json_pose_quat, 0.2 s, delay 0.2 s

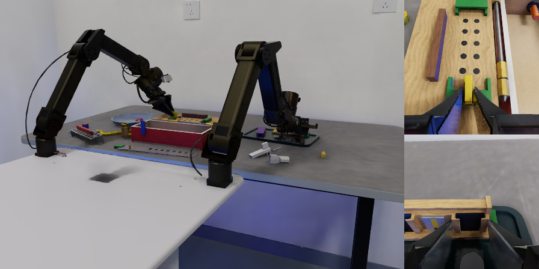R 535 -406 34, 91 -11 -41, -12 -99 0, 38. L 425 72 80, 2 -71 -71, -100 -4 1, 12. Camera -817 -631 371, 88 40 -26, 41 -91 -1
{"right": {"position": [0.535, -0.406, 0.034], "rotation": [0.035, 0.838, -0.051, 0.543], "gripper": 0.038}, "left": {"position": [0.425, 0.072, 0.080], "rotation": [0.268, 0.667, -0.639, 0.274], "gripper": 0.012}}

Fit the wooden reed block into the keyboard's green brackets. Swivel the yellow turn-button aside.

{"right": {"position": [0.534, -0.407, 0.043], "rotation": [0.037, 0.838, -0.051, 0.543], "gripper": 0.000}, "left": {"position": [0.427, 0.073, 0.081], "rotation": [0.221, 0.759, -0.526, 0.313], "gripper": 0.000}}
